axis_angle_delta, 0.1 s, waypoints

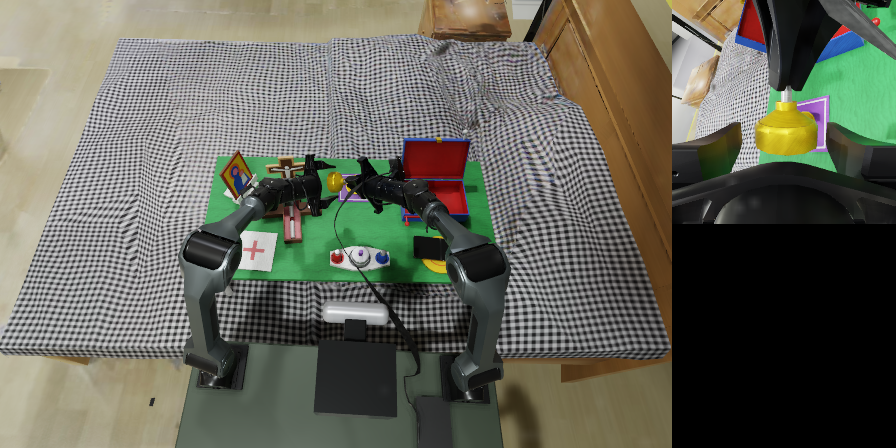R 479 0 449, 50 68 -53, 43 33 84, 10. L 479 49 441, 55 -65 -53, -77 -14 -63, 76. Camera -138 21 1347, 47 1 -88, 5 -100 2

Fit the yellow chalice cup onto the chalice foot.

right position: 0.0 0.0 -0.1; rotation: -0.07 0.05 1.00 0.7; gripper: 0.4
left position: 0.7 -0.3 -0.9; rotation: 0.96 0.11 0.24 1.2; gripper: 7.7
